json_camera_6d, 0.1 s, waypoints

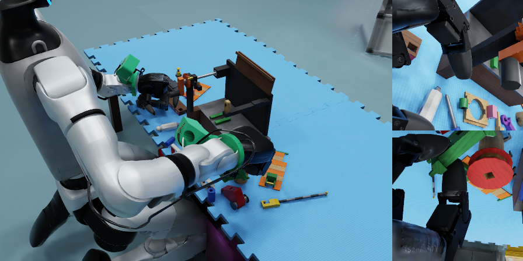R 85 81 815, 2 71 70, 58 -58 57, 11, tips 8 78 123, 5 98 117, -42 46 51. L -86 -62 1034, 29 81 -51, -94 33 -1, 51, tips -8 -57 130, -9 -117 125, -46 -48 60. Camera 655, 0 -79 -62
{"right": {"position": [0.085, 0.081, 0.815], "rotation": [-0.816, -0.390, 0.427, 0.578, -0.581, 0.573], "gripper": 0.011, "thumb": [0.008, 0.078, 0.123], "index": [0.005, 0.098, 0.117], "middle": [-0.042, 0.046, 0.051]}, "left": {"position": [-0.086, -0.062, 1.034], "rotation": [-0.160, -0.488, -0.858, -0.943, 0.334, -0.014], "gripper": 0.051, "thumb": [-0.008, -0.057, 0.130], "index": [-0.009, -0.117, 0.125], "middle": [-0.046, -0.048, 0.060]}}

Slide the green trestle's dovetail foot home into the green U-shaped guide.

{"right": {"position": [0.060, 0.066, 0.834], "rotation": [-0.898, -0.198, 0.393, 0.421, -0.649, 0.634], "gripper": 0.000, "thumb": [0.008, 0.078, 0.123], "index": [0.004, 0.099, 0.117], "middle": [-0.042, 0.046, 0.051]}, "left": {"position": [-0.085, -0.062, 1.034], "rotation": [-0.160, -0.489, -0.857, -0.942, 0.335, -0.015], "gripper": 0.057, "thumb": [-0.008, -0.058, 0.130], "index": [-0.009, -0.115, 0.125], "middle": [-0.046, -0.048, 0.060]}}
